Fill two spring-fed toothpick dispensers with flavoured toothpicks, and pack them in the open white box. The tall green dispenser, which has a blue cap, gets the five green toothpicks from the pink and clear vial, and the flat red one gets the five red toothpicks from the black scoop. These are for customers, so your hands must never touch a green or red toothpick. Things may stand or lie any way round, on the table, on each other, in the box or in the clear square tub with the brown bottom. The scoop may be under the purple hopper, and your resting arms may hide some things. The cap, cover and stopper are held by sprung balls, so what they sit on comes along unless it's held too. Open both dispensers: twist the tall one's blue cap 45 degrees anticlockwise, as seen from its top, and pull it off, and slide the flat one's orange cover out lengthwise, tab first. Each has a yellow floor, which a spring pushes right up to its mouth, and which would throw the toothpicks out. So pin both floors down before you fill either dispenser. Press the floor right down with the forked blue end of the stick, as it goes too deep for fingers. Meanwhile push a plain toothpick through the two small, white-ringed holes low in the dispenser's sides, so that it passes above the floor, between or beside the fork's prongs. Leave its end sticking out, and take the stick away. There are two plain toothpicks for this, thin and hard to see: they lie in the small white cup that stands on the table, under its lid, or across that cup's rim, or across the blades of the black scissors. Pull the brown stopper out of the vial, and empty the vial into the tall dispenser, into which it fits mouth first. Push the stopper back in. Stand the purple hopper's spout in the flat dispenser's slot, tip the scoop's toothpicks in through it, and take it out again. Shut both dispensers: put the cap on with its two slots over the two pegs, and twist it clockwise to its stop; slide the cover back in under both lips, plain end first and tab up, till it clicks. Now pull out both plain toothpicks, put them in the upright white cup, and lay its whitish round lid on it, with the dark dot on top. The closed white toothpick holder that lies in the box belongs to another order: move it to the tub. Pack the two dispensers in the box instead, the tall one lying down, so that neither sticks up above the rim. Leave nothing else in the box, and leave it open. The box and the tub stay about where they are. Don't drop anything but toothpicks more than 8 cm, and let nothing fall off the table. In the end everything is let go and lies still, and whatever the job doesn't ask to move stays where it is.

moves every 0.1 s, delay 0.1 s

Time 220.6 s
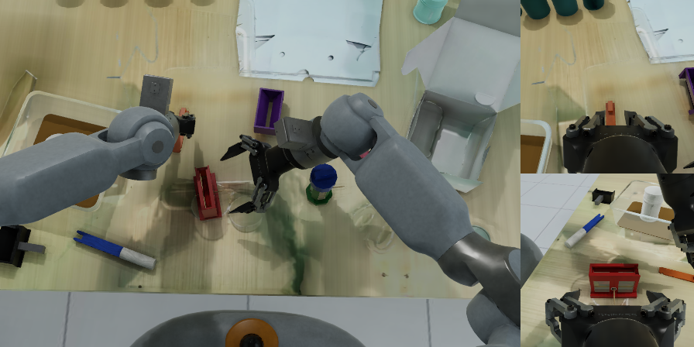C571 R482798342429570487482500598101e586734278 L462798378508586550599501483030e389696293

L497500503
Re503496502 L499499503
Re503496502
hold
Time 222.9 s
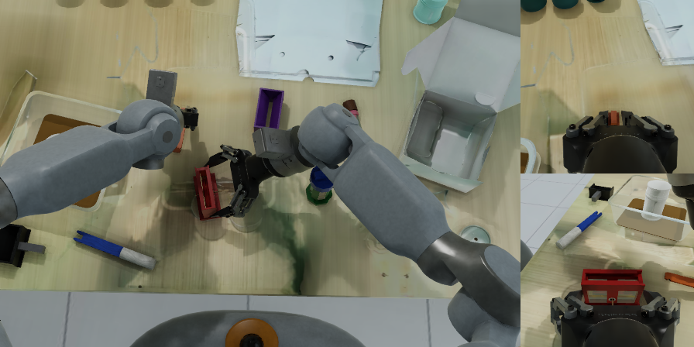C571 R473806341429569488482499598084e580737279 L463808386508586550599500483008e395701296

R500503498499500500460 L498500500500500500493
R500503498499500500460 L498500500500500500493
R500503498499500499460 L498500500500500501493
R500503498 L498500500
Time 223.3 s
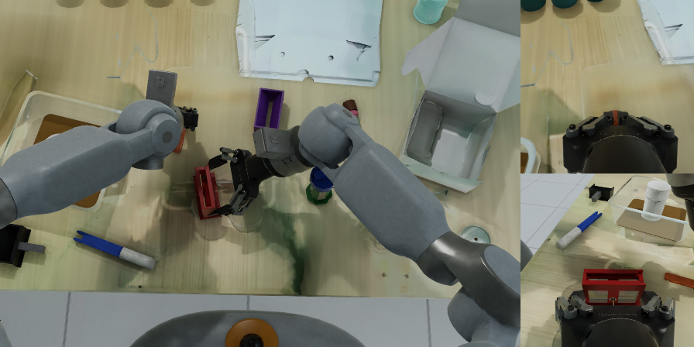C571 R473806341429569488482499598084e580737279 L463808386508586550599500483008e395701296

R500503498
R500503498
R500503498
R501503498
R501503499
R501503499
R501503499
R501503499
R501503499
R501503499
R502503499
R502503499
R501503499 L501483498500498500493
R501503499 L503466496501496500493
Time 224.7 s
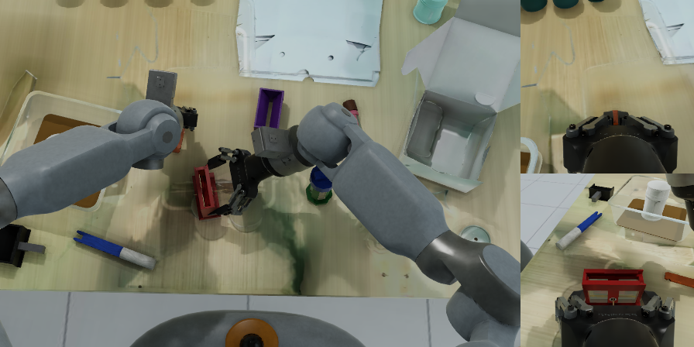C571 R473806341429569487482500598084e579737279 L462805385506587550599502485008e395700296

R502503499 L509464494502491499493
R502503499 L512475490502486498493
R501503499 L515483485501485498493e507511502
R501503499 L516484484501485499493e510513503
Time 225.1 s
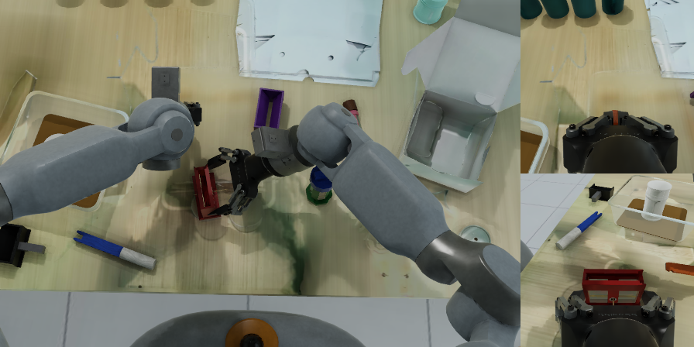C571 R473806341429569487482500598084e579737279 L465795381495585552600502506008e396700297

R502503499 L514490487500490499493
R502503499 L511497491500495499493
R501503499 L503500494500496499493
R501503499 L504501494500497499493
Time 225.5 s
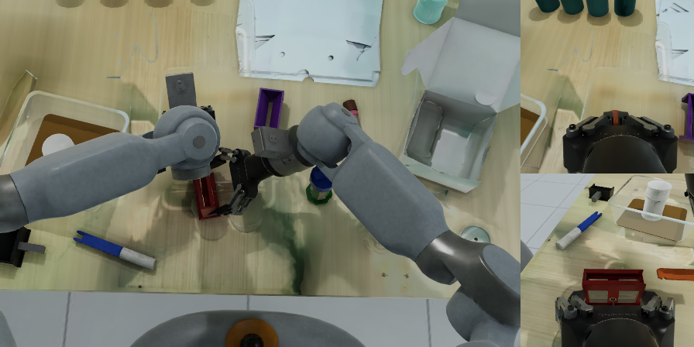C571 R473806341429569487482500598084e579737279 L467793377492585552599501513008e398702298

R502503499 L504500495500497499493
R502503499 L504500494500497499493
R501503499 L503500495
R501503499 L503500497
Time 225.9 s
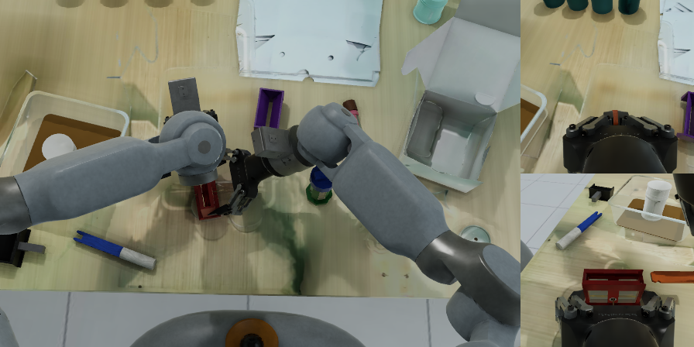C571 R473806341429569487482500598084e579737279 L468793375491585552599501517008e399703298

R502503499
R502503499
R501503499
R501503499
R502503499
R502503499
R501503499
R501503499
R502503499
R502503499
R501503499
R501503499
R502503499 L500500498
R502503499 L501499495501500501493
R501503499 L501500494
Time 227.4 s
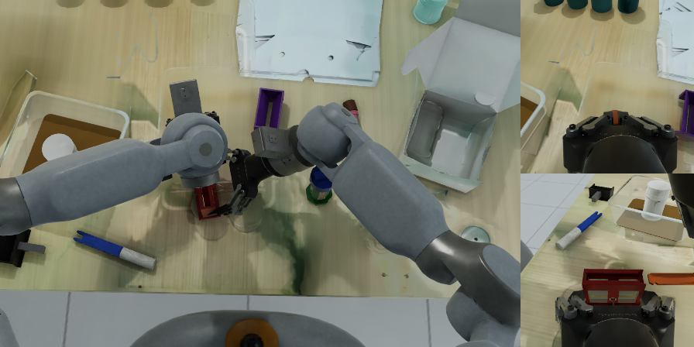C571 R473806341429569487482500598084e579737279 L469793374490585552598500517008e399703298

R501503499 L501501493
R502503499 L500503494
R502503499 L499503496
R501503499 L499503495
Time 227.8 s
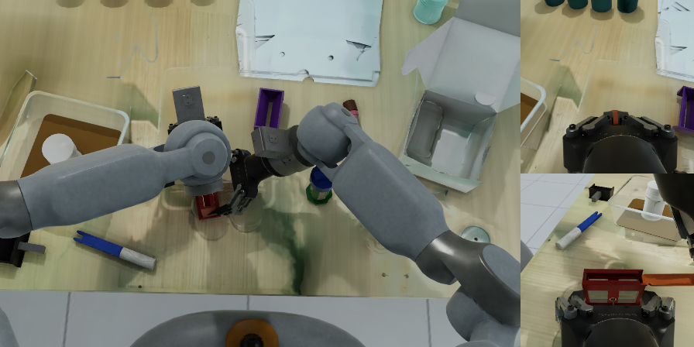C571 R473806341429569487482500598084e579737279 L470793372490585552598501517008e398704298

R501503499 L499502494
R502503499 L500502493499501500493e498493501
R502503499 L501502493e499492502
R501503499 L501500495
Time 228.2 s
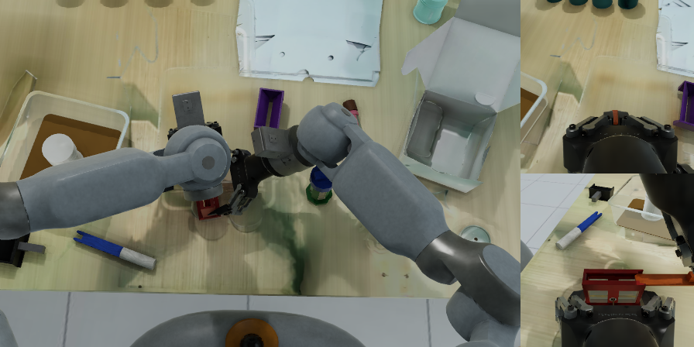C571 R473806341429569487482500598084e579737279 L470794370490585552599501517008e398703298

R501503499 L500500497
R502503499
R502503499
R501503499
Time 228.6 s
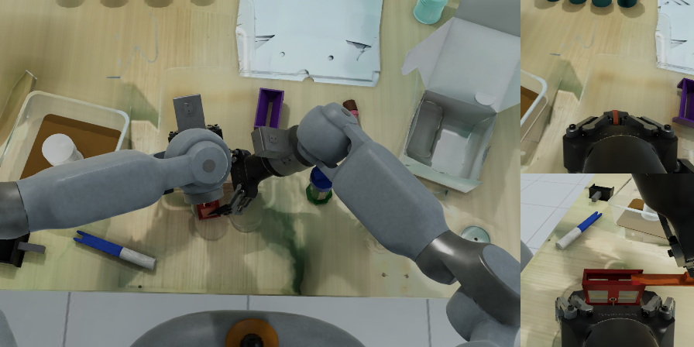C571 R473806341429569487482500598084e579737279 L470794369491585552599501517008e398702298

R501503499
R502503499
R502503499
R501503499
R501503499
R502503499
R502503499
R501503499
R501503499
R502503499 L501500493
R502503499 L502500485
R501503499 L504501478
R501503499 L505502477
R502503499 L504502483
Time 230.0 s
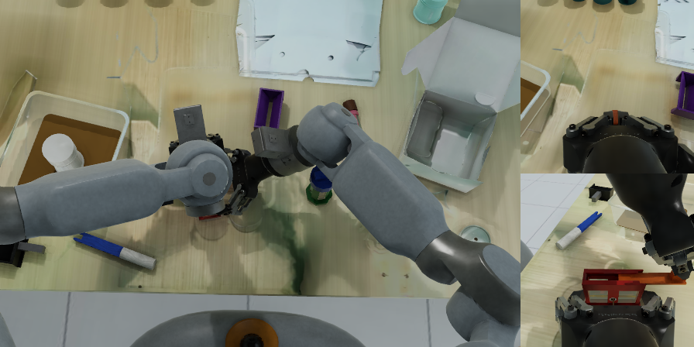C571 R473806341429569487482500598084e579737279 L471793362490585552599501517008e397702297

R502503499 L503501486
R501503499 L502501487e500495502
R502503500 L503502486e501493503
R502503502 L505502486
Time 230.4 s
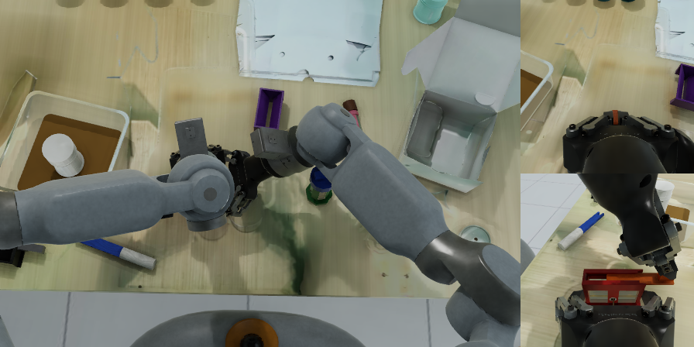C571 R472806340429569486481501598084e579737279 L471793359490584553598501518008e396702297

R503503504 L506502486
R504503505 L507502486
R504503505 L507501487
R504503505 L506501490e503491504
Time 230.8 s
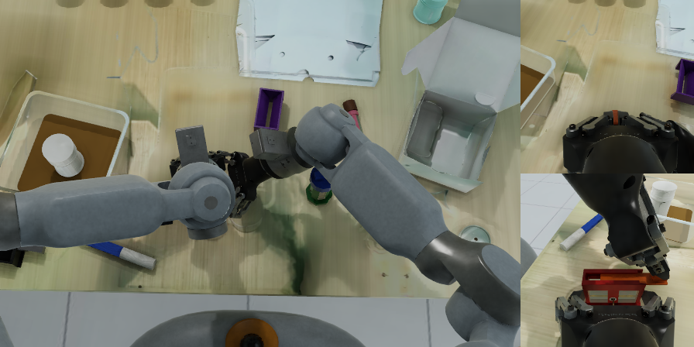C571 R472806339429569485480501598084e579737279 L471794356489585552598501518008e396700297

R504503505 L506501491e503489505
R504503504 L505500493
R503502502 L504500495
R503502502 L504500497
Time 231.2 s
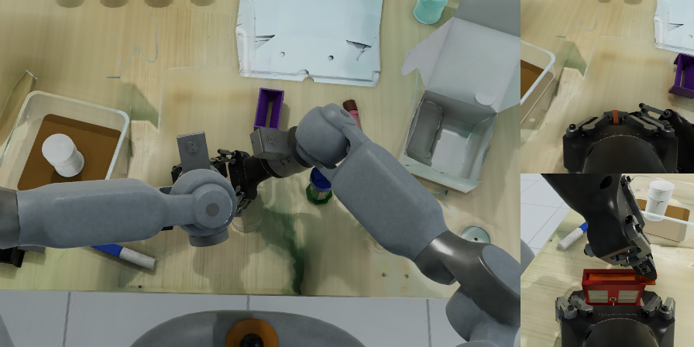C571 R472806340429569486481500598084e579737279 L472794353490585552599501517008e397698298

R503502502 L503500499
R503502502 L503500499
R503502502 L503500500
R502502501 L502500500
R502502500
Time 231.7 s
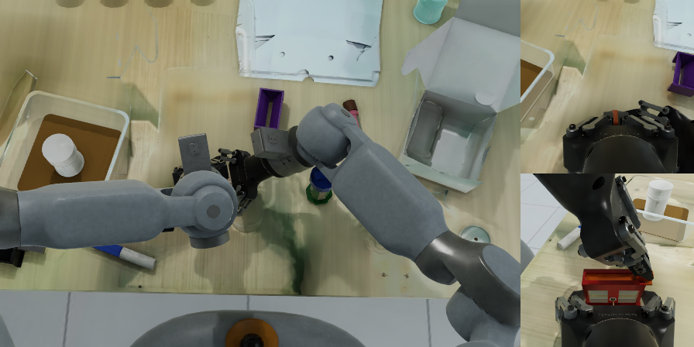C571 R473806341429569487482500598084e579737279 L472794353490585552599501517008e397698298

R501502500
R501502500
R501502500
R501502500
R501502500
R501502500
R501502500
R501502500
R501502500500500500514 L501500500499500500514
R501502500500500500514 L501500500499500500509
R501502500500500500513 L501499500500500500507
R497497498500499501505 L497500500
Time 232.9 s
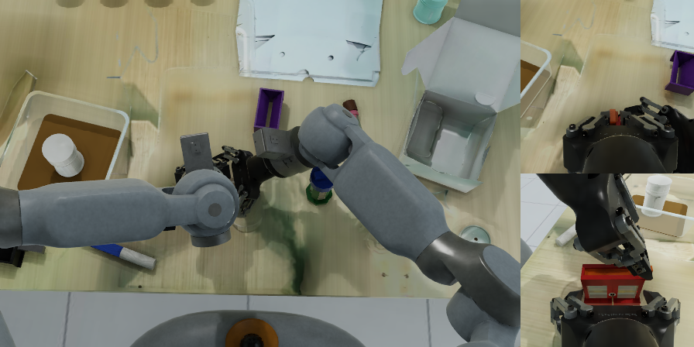C571 R474807341430570487483501599096e580737279 L474794353491586551599501516017e398698299

R496496498 L497500500
R496497498 L497500500
R497497499 L497500500
R498498499 L497500500
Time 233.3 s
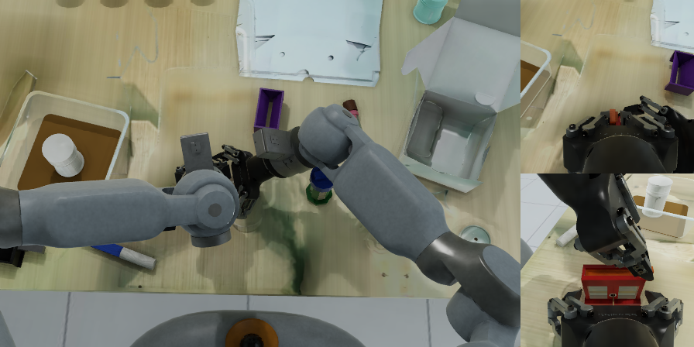C571 R473807341430570487482500598097e581736279 L474794353491585551599501516017e397698298

R512481501500503500494 L495481490
R525464503500505500494 L494462480
R520465504500509499495 L487460486
R505474500500511498500 L478470495
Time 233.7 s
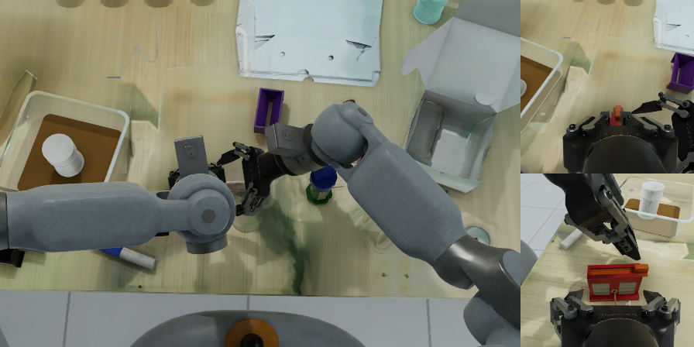C571 R481797342430571494493502600091e587735276 L469782348490585551599501516017e391693295

R495480494499511499500 L468477499
R497488494500506500500 L482485500e484479489
R498491496500507500494 L482485500e485478489
R498492497499511499494 L474482499
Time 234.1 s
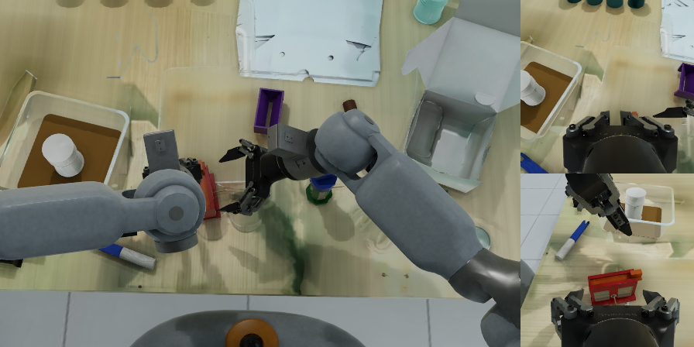C571 R480794342431572501504502600090e591736272 L462777347491585551599501516017e384687290

R497490494498512499495 L466478500
R497492494499506500500 L481486500
R497493495499507499489 L482486500
R499494497499511498489 L476482499
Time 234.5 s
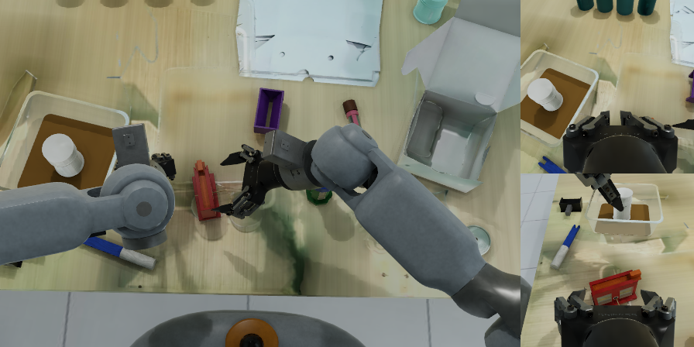C571 R479791340433574510521505598080e595734270 L450770347490586551599502516017e375681281

R496492494499511499492 L468477500
R502498496500505497500 L481484500
R503497497501505496500 L481485500
R499495497499510498500e513463518 L476482499e484489473
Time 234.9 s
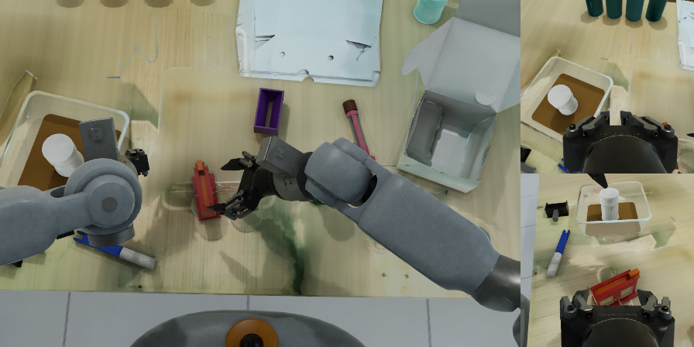C571 R478789339436575518534507594075e600725274 L441763346491586551599501516017e368678271

R500495495500510497500 L470478501e482489468
R501496497501505497500 L481485500
R499495493499509497488e502480512 L492494500
R499494495498516497488e500480514
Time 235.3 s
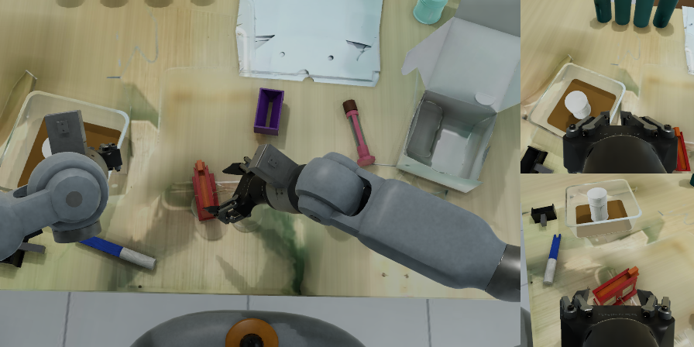C571 R479788338443578527550507587069e602717278 L434759347490585551599501516017e365676265

R496492492499516496492
R495492491499516497500
R493492490498516498490
R493494489498517498490e484509508
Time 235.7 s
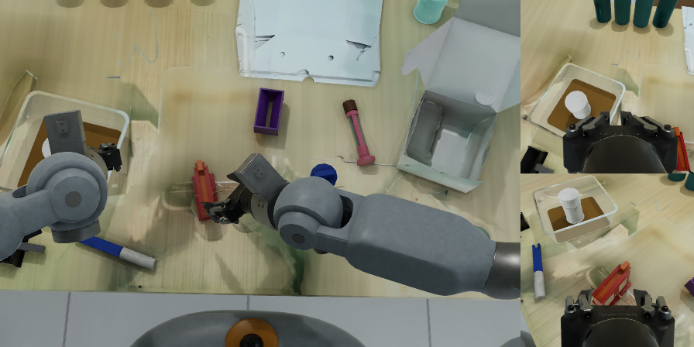C571 R479787337454581537568505573062e599716281 L434759347490585551599501516017e365676265

R492494490498517498493e481505513
R493495490498517497500 Le500493500
R494495492498517498492 Le501492500
R492496491498517498492e473505515
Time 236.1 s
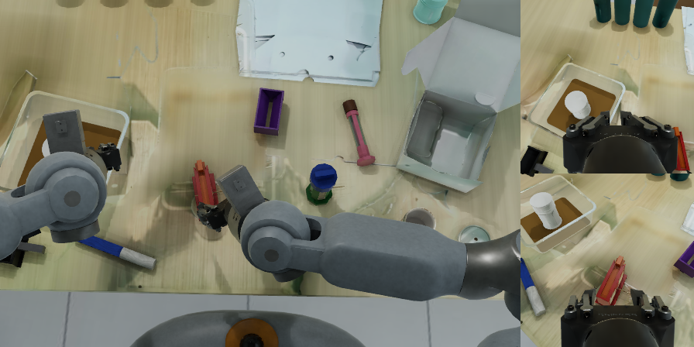C571 R479785334469584545585504552053e590720285 L434758347490585551599501517017e365675265

R494500492498518498494e471502517
R494501494498517497500
R497505495498513498500
R495505496499508499500
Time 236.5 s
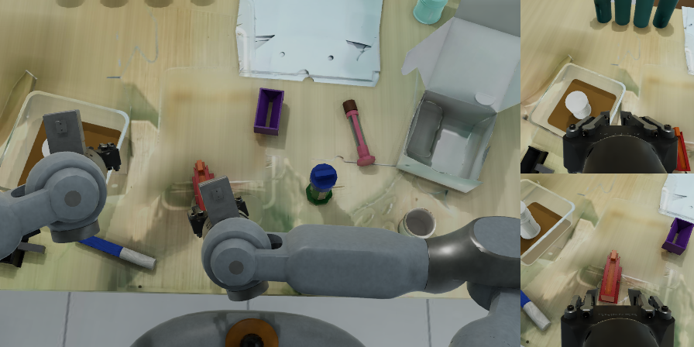C571 R477786332484586549596502529047e580723291 L434758347490585551599501517017e365674265

R498506497499506499500e488494510
R498505497499506499500e489489513
R500503501500506498500
R499503500500505499500
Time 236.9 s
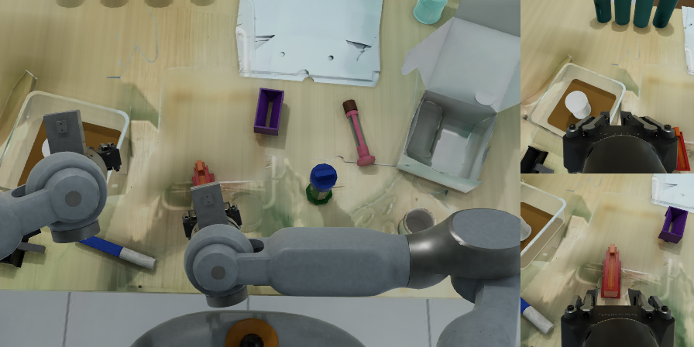C571 R477789331490587549598500520047e575722293 L434758347490585551599501517017e365673265

R498502500e494493507 Le501494500
R499502499e498492506 Le501494500
R500498502
hold
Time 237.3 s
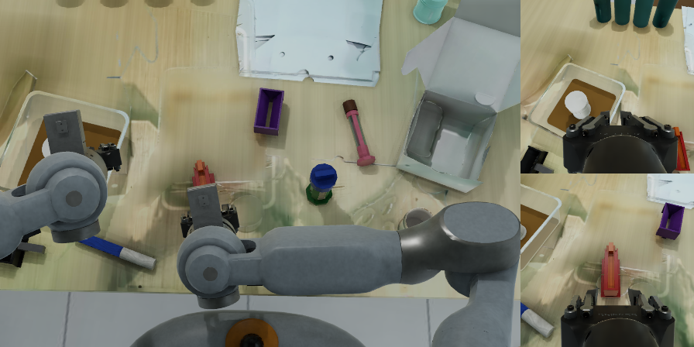C571 R477789330490587549598500519047e573721294 L434758347490585551599501516017e365673266

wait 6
R497508505
R496515508
R499518510
R500515506e494492507
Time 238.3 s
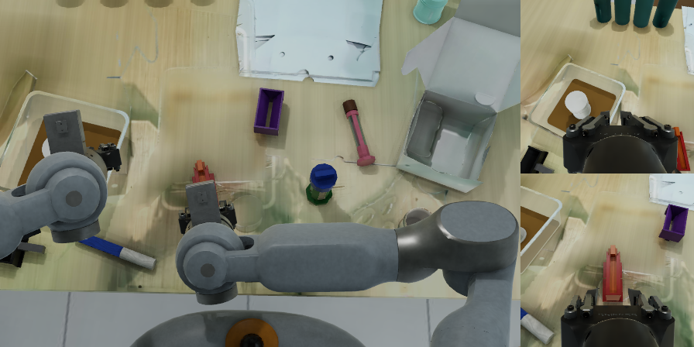C571 R475793333490587549598501519047e573721295 L434758347490585551599501516017e365672266

R500512505e495488509
R501508507
R501508506
R500507505
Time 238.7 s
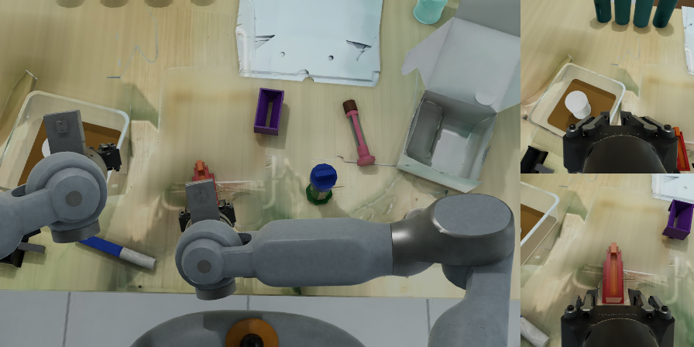C571 R475797335490587549598501519047e571718297 L434758347490585551599501516017e365672266

R500507504e496493505
R501507503e496491506
R502506505
R501504505
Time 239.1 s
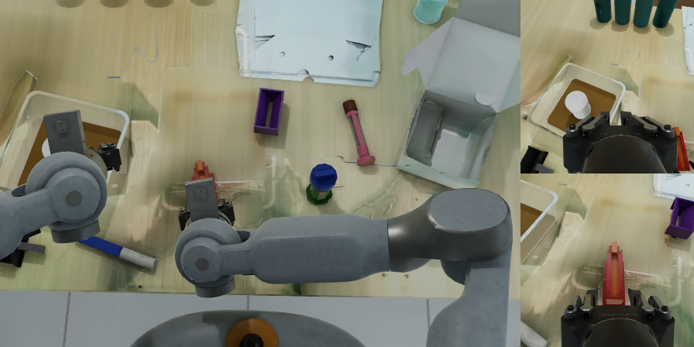C571 R475799336490587549598501519047e570717298 L434758347490585551599501516017e365672266

R501502502500501500460
R501501501500501500460
R501501501500501500463e498497502
R500501500500501500474e498497502
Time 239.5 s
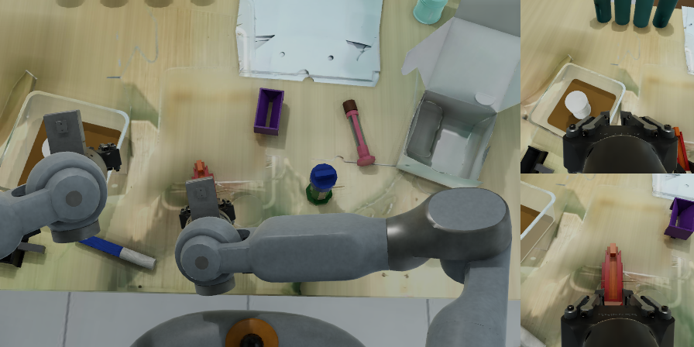C571 R475799336490587549598501518026e570716298 L434758347490585551599501516017e365672266

R500501500500500499474
R500501500500500500474
hold
hold
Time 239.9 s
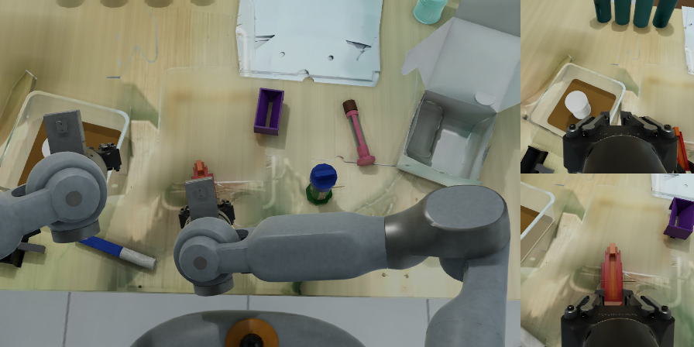C571 R475799336490587548598501519026e571714299 L434758347490585551599501516017e365672266

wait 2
R502486500500496500490
R504471499500491500490
R502470502501493500490
R503479503502489500490
R506488500501482500490
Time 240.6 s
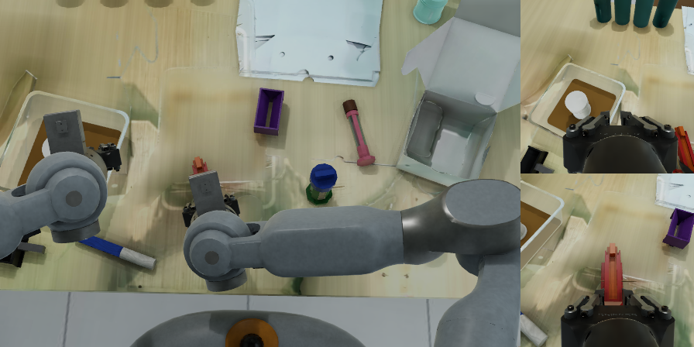C571 R475792335484587547595501530026e577709299 L434758347490585551599501516017e366672266

R512489501501481500490 L514502495497497494506
R512489501501482499490 L529504490494495488506
R507492501501489499490 L523502495496497491500
R507492501501488500490 L522502495495497491500
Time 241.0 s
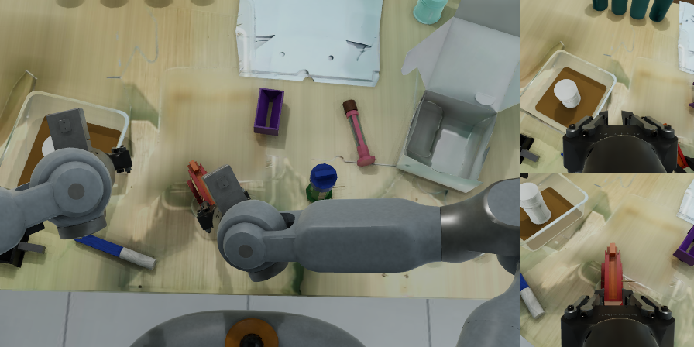C571 R479789334472587541584501554026e587701296 L443760343499589545597490522022e367673268

R507491499501483500490 L529504490493495488500
R510492502501489499490 L522502494496497491500
R508492503501489499490e510471500 L522503494496497491500e501512504
R506491499501483500490e511463500 L529504490493494488500e502517505
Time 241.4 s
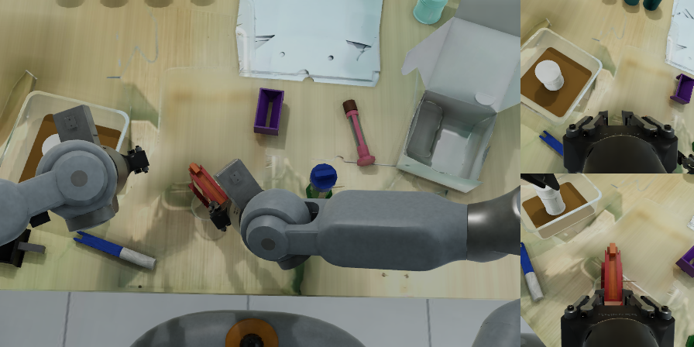C571 R480787333465587535574502568026e592695295 L451761341508592539594480528022e367674270

R510492504502489499490 L522503493495496491500
R511492505502490499490 L523503494496497491500
R507492499501484500490e507468498 L529504490493495488500
R509493503501489499490e501466501 L521503493495497491500e501518503
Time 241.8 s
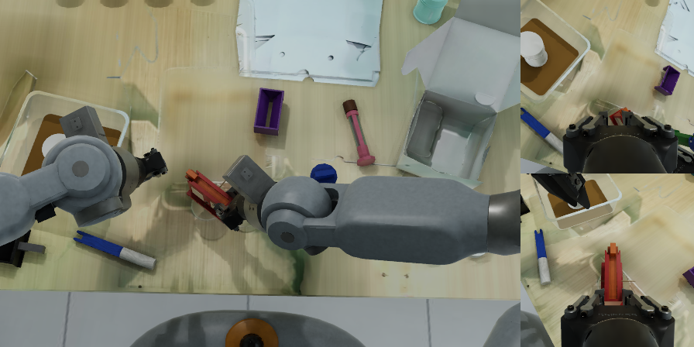C571 R482785331458587527557503582026e596685294 L462763337520593531588468536022e368680271

R511492507502489498490 L521503494496496491500e501525501
R509491504502484499490 L530504490493494488500
R509494504501490500490e499472500 L523503492495497491500
R510493506501490500490e495469501 L524503493495497490500
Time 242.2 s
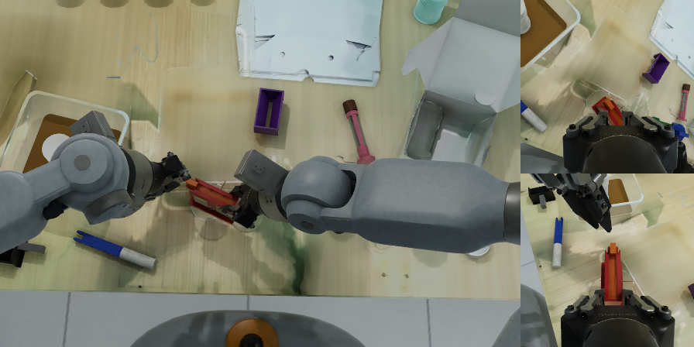C571 R485782331453586519540502591026e597674294 L472764334532591526580459544022e369693271

R509492503502483499490 L529504490493495487500e507552493
R508493507502489499490 L523504492495496490500
R508493506501490499490 L523503492495495490500
R507492502501484500490e493477500 L530503491493494488500
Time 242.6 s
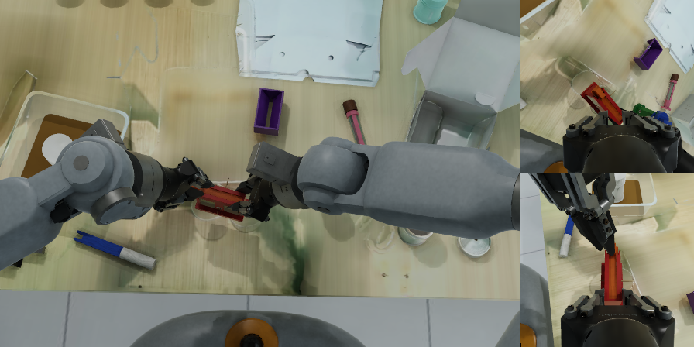C571 R488781330451587510524502597026e596666294 L481765331542588523572453551022e372705270

R506493506502490500490e492479501 L523503491494497491500
R509493507502489499490 L508502497498499496500
R508492501501483500490 Le505517494
R510490505502481500490 Le506519495
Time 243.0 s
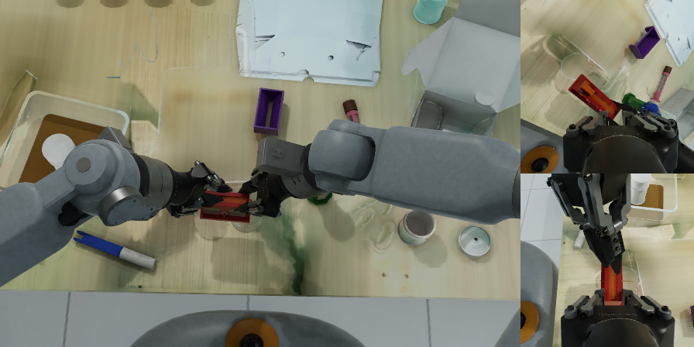C571 R491778329450586499502502600026e593660294 L486766329548586520567450555022e374714268

R510490506502482500490 L502499499
R510490505501482500490
R510490504501481500490
R509490505502481500490e496501503 Le505512497
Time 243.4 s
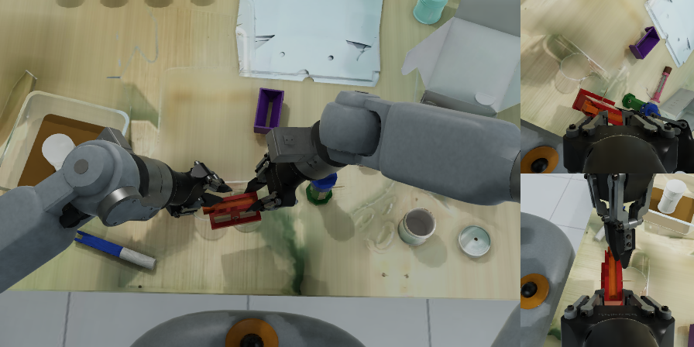C571 R496775328452586484470501595026e591657295 L486766329548585520566450555022e376719267

R509490504502482500490e496503503 Le506514497
R502493504501490501490 L502499499
R502495504501491500490
R503494501501488500490
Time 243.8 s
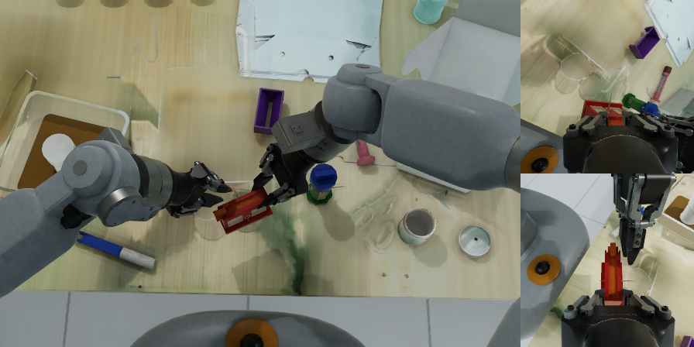C571 R498772327456587477455501589026e589657296 L487766329548585520566450555022e377722266

R503494503501489500490
R500495504501494501490 Le505509498
R500495504501494501490e499504502 Le505510498
R502495502500492500490
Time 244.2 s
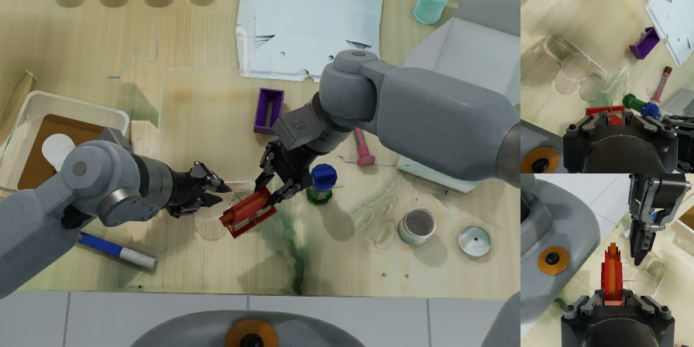C571 R500771327460587471442501581026e587657297 L487766329548585520566450555022e378723266

R501495502500491501490
R501495502501491501490
R500497502501495501490
R498498502
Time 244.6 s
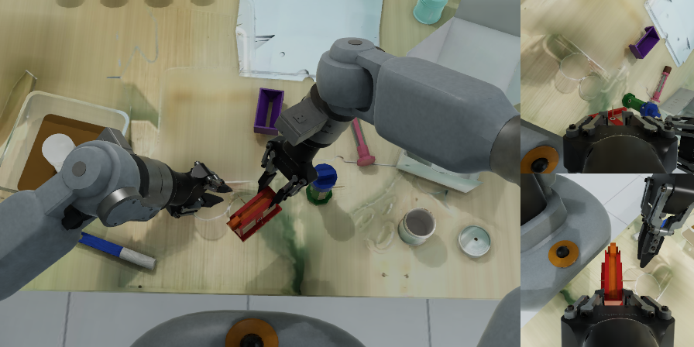C571 R502770327463587467434500575026e586658298 L487766329548585520566450555022e378724265

R498498502 Le503504499
R498499502 Le503504499
R497499502
R497499502
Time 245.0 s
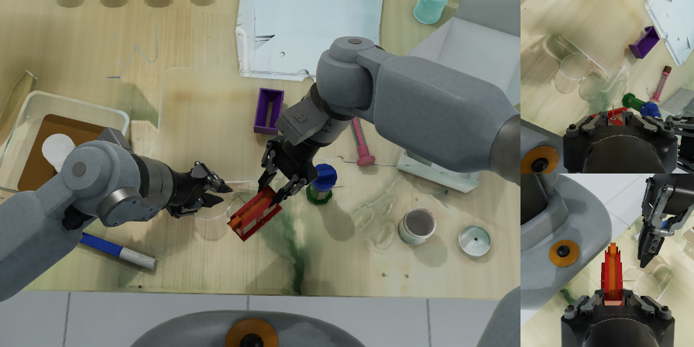C571 R502770327463587467434500575026e586658298 L487766329548585520566450555022e379725265

R497498502
R498498501
R498499501
R498499501
R498499501
R497499501
R497499501
R498499501
R498499501
R498499501 L505509501
R498499501 L509517501
R498499501 L509517498
R498499501 L507514499499501499500
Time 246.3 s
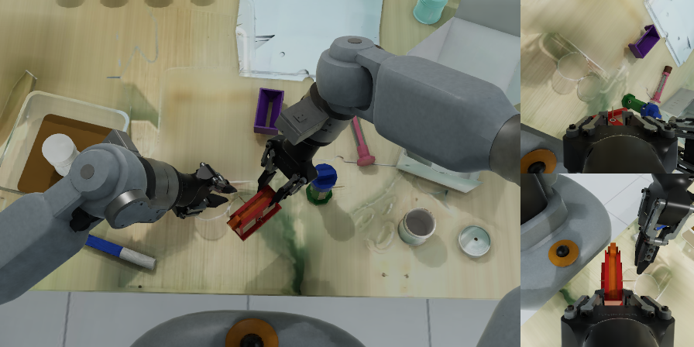C571 R501770327462587467434500575026e586658298 L489770329548585520566449555022e380727265

L506512502
L505513502e508511498
L503508500e507510498
L503505500
